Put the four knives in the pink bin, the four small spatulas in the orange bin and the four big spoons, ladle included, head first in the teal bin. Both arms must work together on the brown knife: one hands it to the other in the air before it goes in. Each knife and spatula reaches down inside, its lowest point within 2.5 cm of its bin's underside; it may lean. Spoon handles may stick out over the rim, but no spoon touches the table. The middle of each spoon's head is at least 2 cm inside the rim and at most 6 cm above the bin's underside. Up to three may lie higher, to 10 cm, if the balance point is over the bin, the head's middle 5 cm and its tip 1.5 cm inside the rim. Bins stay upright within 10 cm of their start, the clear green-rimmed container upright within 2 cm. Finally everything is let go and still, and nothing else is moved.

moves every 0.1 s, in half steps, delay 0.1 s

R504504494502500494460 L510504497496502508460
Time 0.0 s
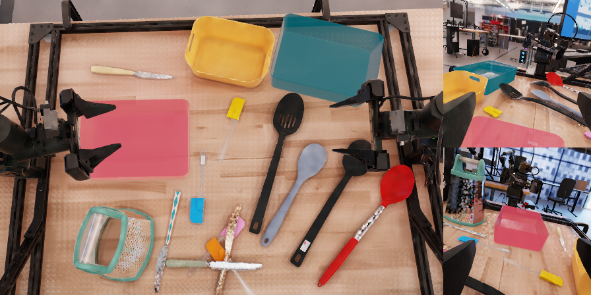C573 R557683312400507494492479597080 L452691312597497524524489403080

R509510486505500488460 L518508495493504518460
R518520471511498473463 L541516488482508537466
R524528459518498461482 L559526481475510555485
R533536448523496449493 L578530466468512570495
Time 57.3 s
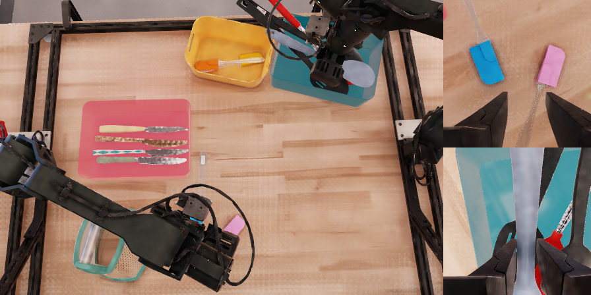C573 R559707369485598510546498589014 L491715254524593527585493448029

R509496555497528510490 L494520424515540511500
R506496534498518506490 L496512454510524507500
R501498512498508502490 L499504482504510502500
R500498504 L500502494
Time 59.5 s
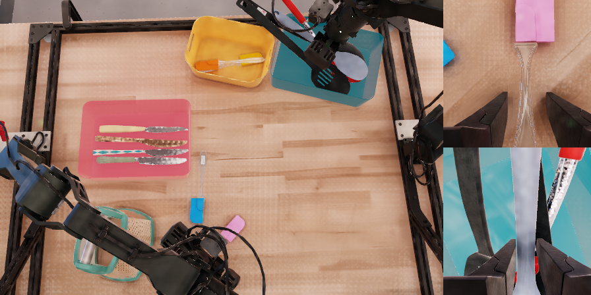C573 R560718379482598511557502582014 L494735250523593528574502433029

hold
hold
R500502500500498500515 L502500500500500498472
R500502500500498500515 L500500500500500500472
R500500500500500500513 L500500500500500500483
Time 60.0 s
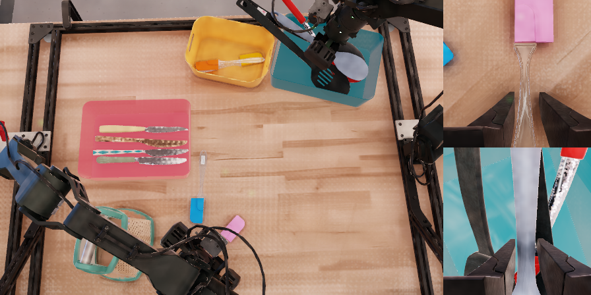C573 R560718378482598510557502582026 L494735250524593528574502433010

L500500500500500500491
L500502500500500500491
L500502500500500500491
hold
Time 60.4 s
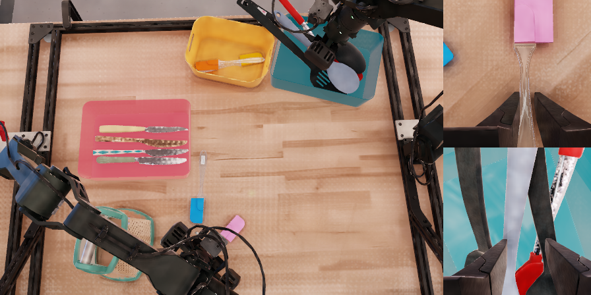C573 R560718378481598510557502582028 L494735250524593528574502433010

R500490498 L498488502
R502480498 L498474502
R495468486500504500500 L497450512
R485462473498508502500 L497430526496502498491
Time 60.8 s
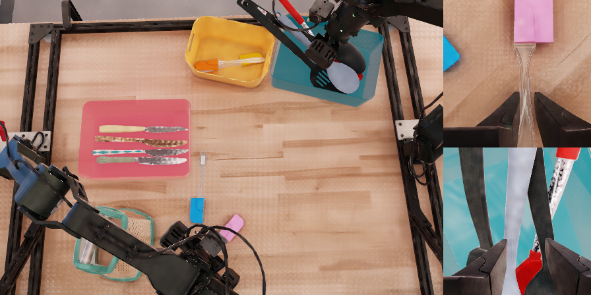C573 R560715378481598510557502582028 L493731251522593529574503433010

R463470446494514504500 L487426559494506500491
R448480431490520503500 L478430585492508502491
R434494414490526503500 L470438611492510504491
R429502408490530503500 L468444620490512501491
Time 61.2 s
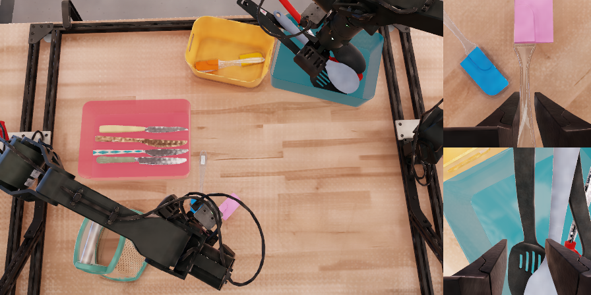C573 R551710365481598508567507574028 L489717267522595523571501429010

R427508406488532503500 L465456628494522502491
R425508408488532503500 L465464628498530500491
R425506408488532503500 L461480630504542500491
R425506404488530503500 L457488630508552498491
